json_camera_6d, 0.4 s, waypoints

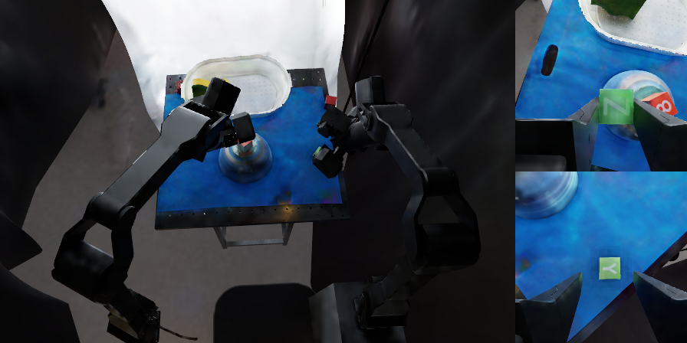R 177 -60 838, -34 14 93, 61 -72 33, 50. L -103 -75 783, -4 -5 100, 96 -29 2, 25. Camera 817, -1 -42 -91
{"right": {"position": [0.177, -0.060, 0.838], "rotation": [-0.717, -0.677, -0.163, 0.607, -0.722, 0.331], "gripper": 0.050}, "left": {"position": [-0.103, -0.075, 0.783], "rotation": [-0.293, -0.954, -0.063, 0.955, -0.295, 0.023], "gripper": 0.025}}

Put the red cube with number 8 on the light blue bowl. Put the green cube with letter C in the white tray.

{"right": {"position": [0.185, -0.057, 0.842], "rotation": [-0.717, -0.679, -0.158, 0.609, -0.720, 0.334], "gripper": 0.051}, "left": {"position": [-0.057, -0.166, 0.853], "rotation": [-0.161, -0.978, -0.136, 0.986, -0.154, -0.058], "gripper": 0.014}}
